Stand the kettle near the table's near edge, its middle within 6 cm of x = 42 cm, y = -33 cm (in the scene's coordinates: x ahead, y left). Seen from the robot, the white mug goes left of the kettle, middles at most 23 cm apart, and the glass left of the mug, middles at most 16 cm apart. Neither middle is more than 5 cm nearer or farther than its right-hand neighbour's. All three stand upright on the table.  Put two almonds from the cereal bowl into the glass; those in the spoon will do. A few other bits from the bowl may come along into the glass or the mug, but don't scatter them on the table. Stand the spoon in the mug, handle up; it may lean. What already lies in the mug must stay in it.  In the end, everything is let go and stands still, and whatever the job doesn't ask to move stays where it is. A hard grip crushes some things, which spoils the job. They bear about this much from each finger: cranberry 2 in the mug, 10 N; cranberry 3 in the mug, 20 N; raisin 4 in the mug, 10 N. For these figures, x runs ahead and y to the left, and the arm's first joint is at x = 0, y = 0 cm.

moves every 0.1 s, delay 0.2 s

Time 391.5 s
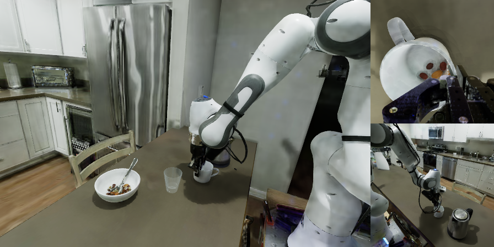C520 R524622420505599509443510419017e589478363

R503494498500500500511
R503487498
R502466496
R501446494500500500500
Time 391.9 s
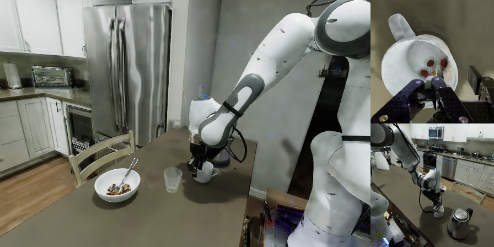C520 R524622421505599510443511419038e590478363

R491446485502497503500
R482454475503495506500
R479469469504494507500
R478485463504493507540
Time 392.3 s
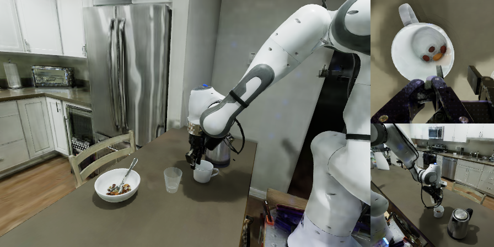C520 R519608421501599513446511417038e598476361

R478495464505493507540
R478500467505494508540
R482502471504495507537
R489502478502497505527
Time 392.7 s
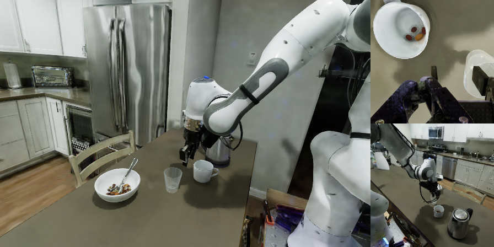C520 R511603414493598518452512413055e603475359

R492502482502497504518
R494501484502498504509
R494502485501498504500
R495502485501498503500
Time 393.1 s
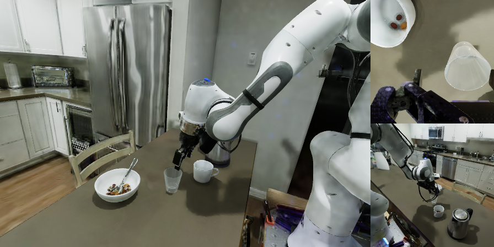C520 R505603408486597521456513411087e603475358

R496503486501499503500
R497503486501499502500
R498504487
R499504488500499502500
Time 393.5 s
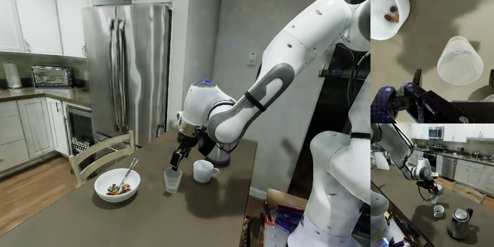C520 R503603406483596522458514410087e603475358

R499504489
R501504490
R502505491
R503505492
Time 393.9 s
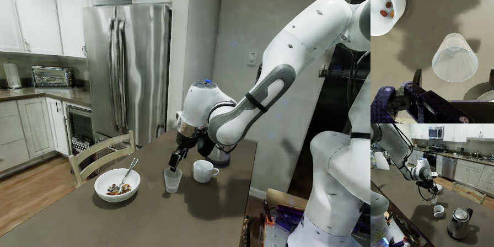C520 R502602405482596523459514410087e603475358

R503505492
R503505492
R503505492
R503504493
R503503496
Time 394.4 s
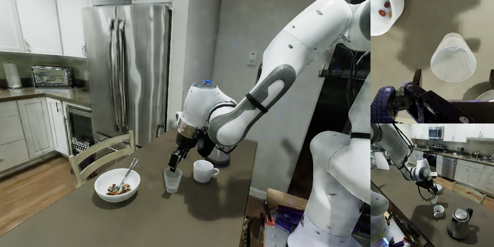C520 R501603404481596523459513410087e603475358

R502501499
hold
R501499501
R501499501
